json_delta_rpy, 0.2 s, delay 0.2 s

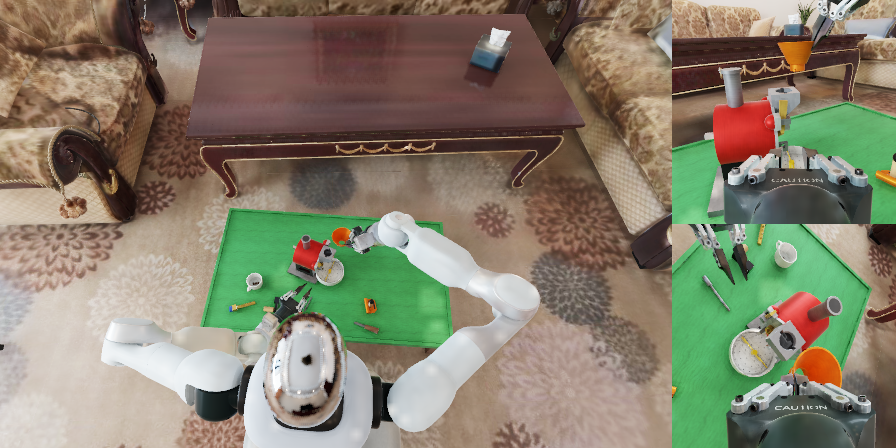R 523 -52 478, 24 44 -87, 78 45 44, 4. L 394 76 364, 83 -48 -28, -51 -86 -4, 25. Camera -85 -34 1651, 51 2 -86, 8 -100 2

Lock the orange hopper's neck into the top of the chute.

{"right": {"position": {"x": -5.4, "y": 10.1, "z": 5.0}, "rotation": {"roll": 0.3, "pitch": -0.3, "yaw": 2.3}, "grip": 0.00}}
